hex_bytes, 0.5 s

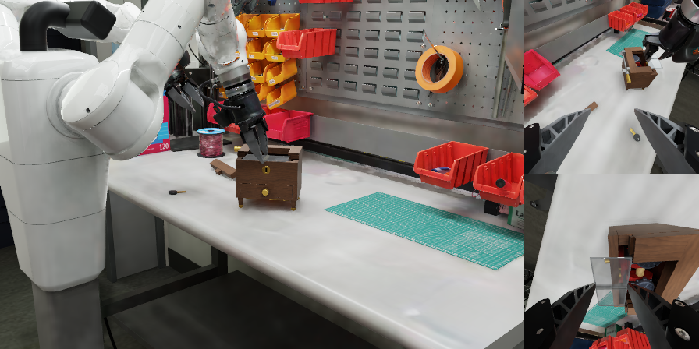R 8 329 1305, 33 94 -8, 23 0 97, 48. L -181 250 1517, 65 74 -17, -25 0 -97, 68. Camera 471, 0 28 96, 100 0 0

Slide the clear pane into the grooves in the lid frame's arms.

81082D7EC7F28187F4EF5800800800800800800325
